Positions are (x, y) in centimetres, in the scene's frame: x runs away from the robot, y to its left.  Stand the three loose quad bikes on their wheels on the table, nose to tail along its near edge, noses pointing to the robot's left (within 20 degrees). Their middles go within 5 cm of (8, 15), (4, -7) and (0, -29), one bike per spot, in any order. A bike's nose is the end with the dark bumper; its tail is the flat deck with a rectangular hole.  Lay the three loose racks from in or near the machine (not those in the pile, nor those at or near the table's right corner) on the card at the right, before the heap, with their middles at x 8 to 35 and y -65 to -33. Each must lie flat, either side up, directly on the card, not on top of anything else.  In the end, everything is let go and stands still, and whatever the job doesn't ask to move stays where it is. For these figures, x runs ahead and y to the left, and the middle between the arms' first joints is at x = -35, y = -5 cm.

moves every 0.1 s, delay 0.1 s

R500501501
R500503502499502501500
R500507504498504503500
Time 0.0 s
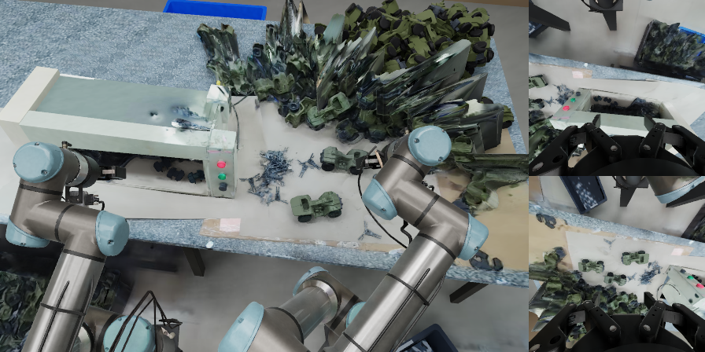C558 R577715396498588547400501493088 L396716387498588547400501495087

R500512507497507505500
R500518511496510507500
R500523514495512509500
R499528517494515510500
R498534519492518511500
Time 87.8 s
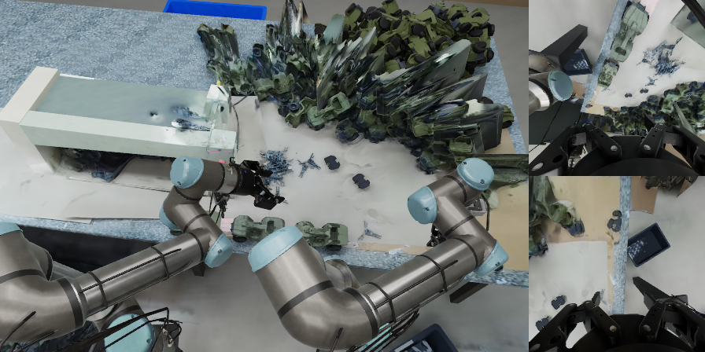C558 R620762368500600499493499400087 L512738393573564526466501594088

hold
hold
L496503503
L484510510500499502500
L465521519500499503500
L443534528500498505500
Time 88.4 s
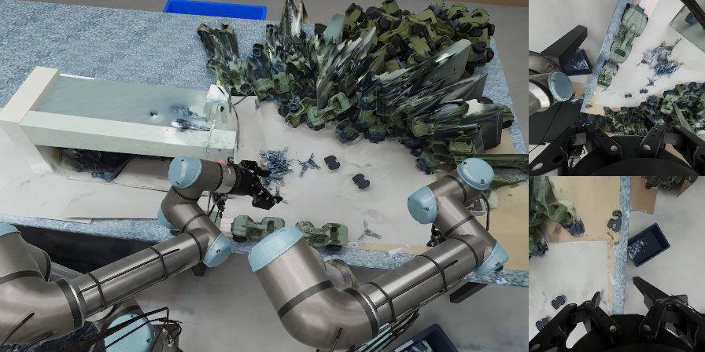C558 R620762368500600499493499400087 L510739393572564526465501594088

L419546534500498506500
L398555536499497506500
L380560532499497505500
L404548523499497504500
L396548516499497502500
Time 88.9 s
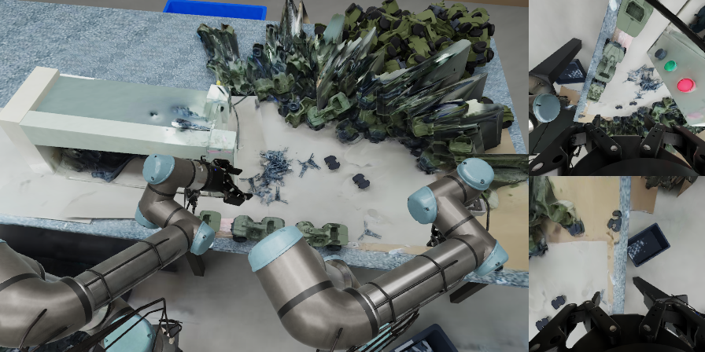C558 R620762368500600499493499400087 L485752403568568527463499593088

L392547507499496501500
L384549500499496499500
L381547492499495497500
L388543485500494496500
L401536481501494495500
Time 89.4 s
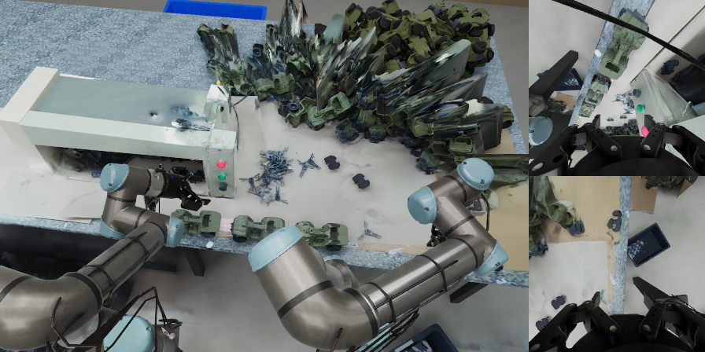C558 R620762368500600499493499400087 L452766405566569529460500592088

L420528480501495495500
L442520483501496496500
L463512488501497497500
L479507493
L489504497
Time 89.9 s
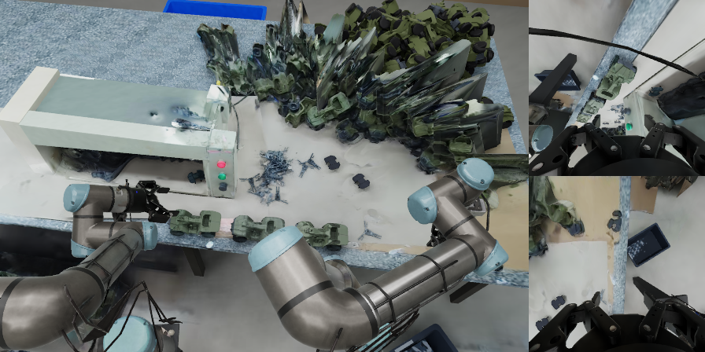C558 R620762368500600499493499400087 L429774400568565533455501589088

L495502499
L498501500
hold
L500503506
L500509522500498501500
L501519544499496501500
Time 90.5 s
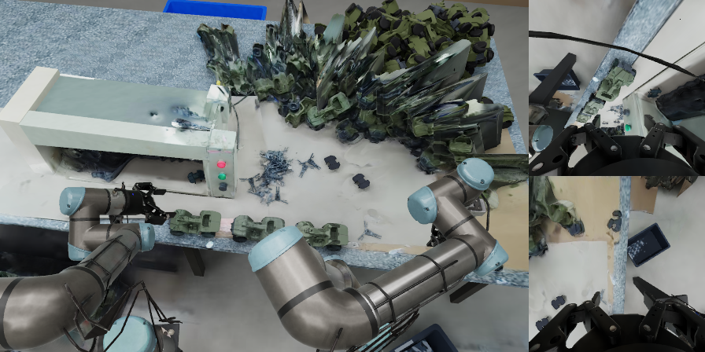C558 R620762368500600499493499400087 L428775400568565534455501589088

L503531569499494502500
L506546589499492502500
L509561602500490502500
L512573605500489502500
L510560580500491501500
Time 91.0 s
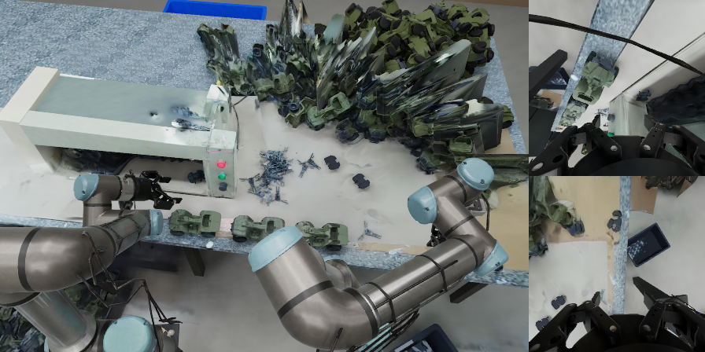C558 R620762368500600499493499400087 L428785420564566538449501586088

L511563572500491501500
L510559559500493500500
L509550547500494500500
L507536533500496500500
L505523520
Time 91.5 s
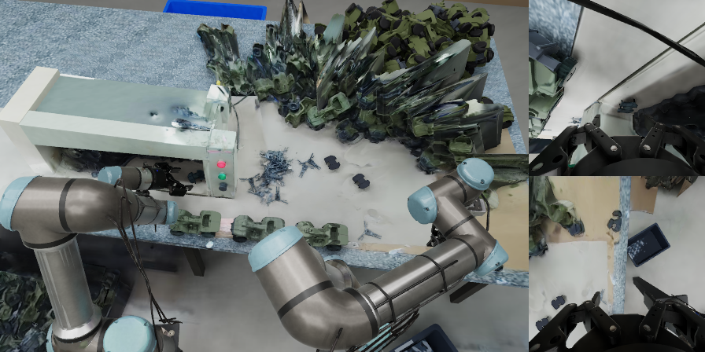C558 R620762368500600499493499400087 L431803441561567543442500581088

L503513511
L502507506
L501503503
L501502502
hold
